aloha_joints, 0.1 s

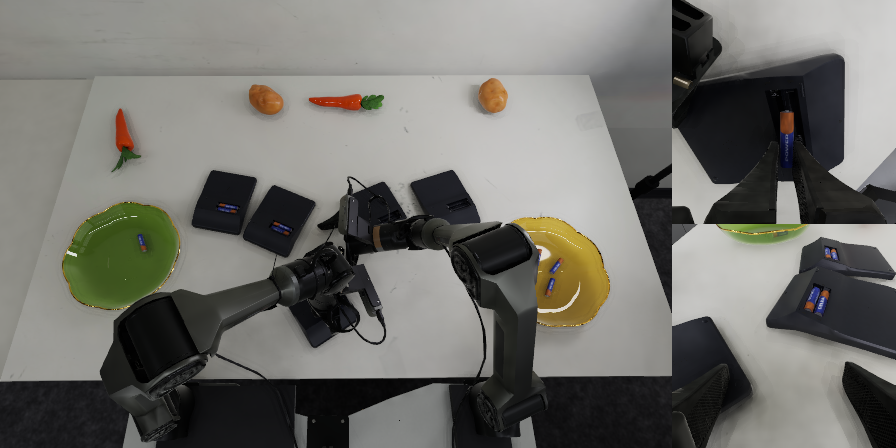R joints 21 126 -59 -81 -54 31, 320 20 21, 5 88 -48, 100 -6 -2, 94. L joints -57 109 -71 -1 62 13, 181 20 47, -5 9 -99, -94 -35 2, 9. Camera 5 -5 857, 41 -1 -91, -1 -100 0
[-0.989, 1.898, -1.244, -0.023, 1.090, 0.233, 0.09, 0.375, 2.206, -1.023, -1.412, -0.947, 0.538, 0.94]

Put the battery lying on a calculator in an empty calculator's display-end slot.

[-0.993, 1.917, -1.247, -0.038, 1.049, 0.236, 0.00, 0.382, 2.198, -1.020, -1.423, -0.921, 0.554, 0.94]
